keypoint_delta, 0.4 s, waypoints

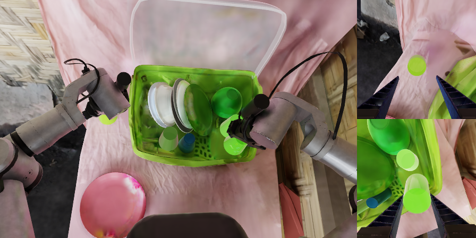R 284 759 239, 8 98 19, 90 1 -43, 59. L -185 815 366, -22 92 32, 82 0 57, 89. Camera 945, 9 92 37, 100 -10 0

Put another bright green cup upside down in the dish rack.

R499562499514500491485499505 L488546515497500496504500500
